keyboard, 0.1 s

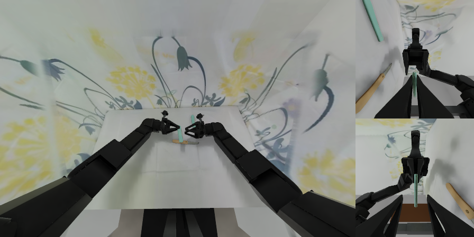R 56 521 214, -100 1 -7, 1 100 0, 51. L 5 524 236, 100 0 -10, 0 -100 1, 8. Base. Camera 641, 1 87 49, 100 -1 0

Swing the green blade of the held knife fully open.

R> a6 f3 s6 k1 q1 L> x8
